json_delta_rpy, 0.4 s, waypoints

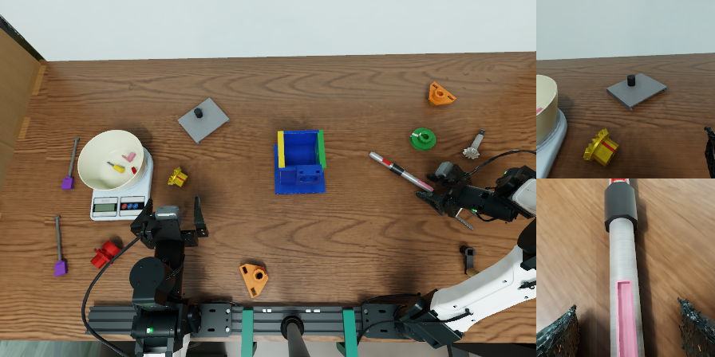R 326 -352 14, 49 64 -59, 80 -61 1, 57. L 241 263 169, 98 8 -15, 7 -99 -9, 92. Camera 68 33 799, 34 4 -94, 0 -100 -4

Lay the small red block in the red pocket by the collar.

{"right": {"position": {"x": 0.2, "y": 1.1, "z": 0.0}, "rotation": {"roll": 0.1, "pitch": 0.4, "yaw": 0.0}, "grip": 0.15}, "left": {"position": {"x": 0.0, "y": 0.0, "z": 0.1}}}
